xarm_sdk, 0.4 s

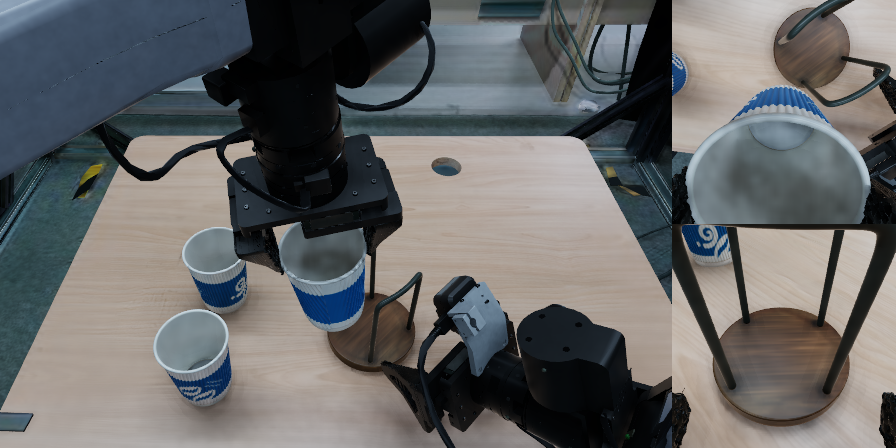R 258 0 54, 65 64 -40, 71 -71 1, 93. L 236 101 230, 13 -9 -99, 17 -98 12, 74. Camera -55 86 554, 70 1 -71, 1 -100 0
right.set_servo_cartesian([257.9, -0.3, 54.2, 178.0, -66.4, 46.8])
right.set_gripper_position(844)
left.set_servo_cartesian([236.5, 101.2, 230.3, 173.3, -6.5, 10.8])
left.set_gripper_position(669)

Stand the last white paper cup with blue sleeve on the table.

right.set_servo_cartesian([244.0, -12.6, 66.9, 178.3, -65.2, 46.1])
right.set_gripper_position(846)
left.set_servo_cartesian([209.1, 115.6, 201.9, 176.2, -6.9, -11.5])
left.set_gripper_position(646)
